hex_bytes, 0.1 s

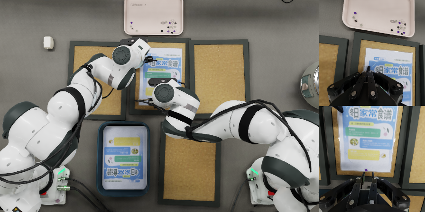R 22 1209 120, 0 100 -1, 100 0 3, 26. L -76 1240 341, 17 96 21, 98 -19 7, 0. Camera 1267, 0 100 9, 100 0 0

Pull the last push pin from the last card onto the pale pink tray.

7FE7FD8148017F97F4B62800800800800800800FFF
